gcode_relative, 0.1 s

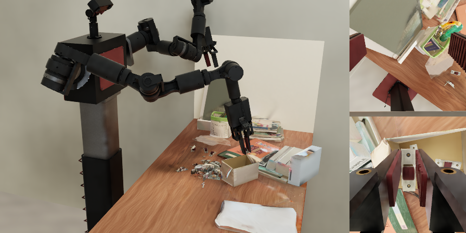R 677 -98 142, 22 11 -97, -71 -66 -24, 15. L 376 463 342, 29 2 -96, 63 -76 17, 86. Camera 938 -1676 860, -32 88 -34, 94 34 0

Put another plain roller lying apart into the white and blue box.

T1 G91 G1 X-0.6 Y-0.3 Z-5.5 A-0.2 B-0.1 C0.9 S9.3
